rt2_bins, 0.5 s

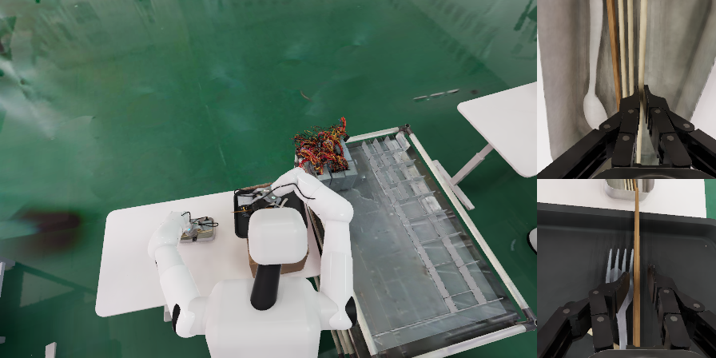R 500 77 317, 12 49 -87, 98 9 18, 19. L 498 391 32, 21 6 -98, -95 -21 -22, 4. Camera -107 -27 1581, 52 0 -85, -3 -100 -2

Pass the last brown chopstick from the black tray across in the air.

0 128 128 128 129 128 128 255 128 128 126 127 128 129 209
